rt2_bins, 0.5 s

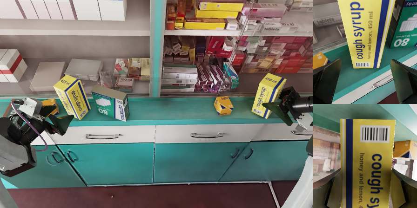R 503 -479 982, 52 35 -78, -68 72 -13, 69. L 449 343 976, 87 -49 -1, -49 -87 0, 86. Camera -8 14 1591, 63 -4 -78, -2 -100 3

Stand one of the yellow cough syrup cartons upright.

0 128 125 129 128 127 126 66 128 128 128 128 128 128 0
